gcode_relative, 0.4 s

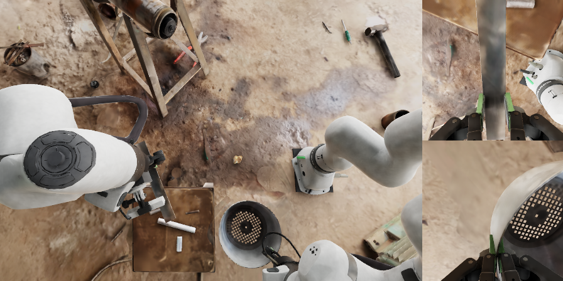R -348 -218 165, 4 3 -100, 64 77 5, 6. L -58 186 360, 4 3 -100, -43 91 1, 31. Camera -94 -1 917, 20 1 -98, 1 -100 -1

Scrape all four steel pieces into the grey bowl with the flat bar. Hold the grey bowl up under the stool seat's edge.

T1 G91 G1 X13.7 Y20.9 Z4.5 A0.2 B-0.3 C0.3 S0.2
T2 G91 G1 X-28.4 Y22.3 Z-7.9 A-0.2 B0.1 C-8.5 S0.4
